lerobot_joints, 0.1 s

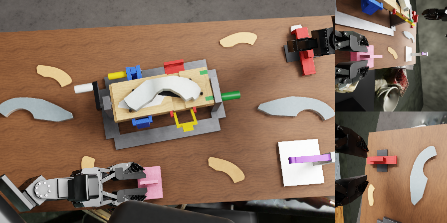R joints -119 -61 133 -94 53 -44 25, 498 -352 339, 32 4 -95, -12 99 0, 48. L joints 28 63 -14 -140 15 18 -40, 194 60 300, 4 -82 -57, -100 -4 -1, 21. Camera 163 0 1266, 20 -1 -98, -6 -100 0
{"right_j1.pos": -118.9, "right_j2.pos": -61.3, "right_j3.pos": 133.2, "right_j4.pos": -94.3, "right_j5.pos": 53.3, "right_j6.pos": -43.6, "right_j7.pos": 25.4, "right_grip.pos": 58, "left_j1.pos": 27.8, "left_j2.pos": 63.5, "left_j3.pos": -14.4, "left_j4.pos": -140.2, "left_j5.pos": 15.3, "left_j6.pos": 18.0, "left_j7.pos": -39.6, "left_grip.pos": 26}

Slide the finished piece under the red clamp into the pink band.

{"right_j1.pos": -118.9, "right_j2.pos": -61.3, "right_j3.pos": 133.2, "right_j4.pos": -94.3, "right_j5.pos": 53.3, "right_j6.pos": -43.6, "right_j7.pos": 25.4, "right_grip.pos": 60, "left_j1.pos": 27.0, "left_j2.pos": 62.9, "left_j3.pos": -15.3, "left_j4.pos": -140.1, "left_j5.pos": 14.9, "left_j6.pos": 18.6, "left_j7.pos": -39.8, "left_grip.pos": 22}
